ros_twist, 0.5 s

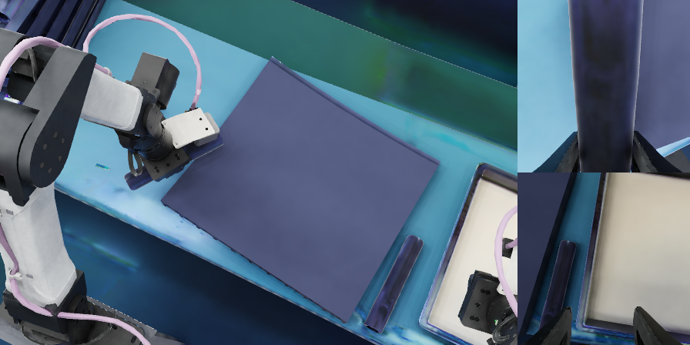R 290 -274 203, 51 8 -86, 14 -99 -1, 41. L 299 251 86, 12 -10 -99, -56 -83 1, 31. Camera 65 -25 959, 30 14 -94, 43 -90 0

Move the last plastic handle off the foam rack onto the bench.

right_twist: {linear: {x: 0.000, y: 0.000, z: 0.000}, angular: {x: 0.00, y: 0.00, z: 0.00}}
right_gripper: {position: 0.041}
left_twist: {linear: {x: -0.020, y: 0.106, z: 0.001}, angular: {x: 0.00, y: 0.00, z: -0.25}}
left_gripper: {position: 0.020}
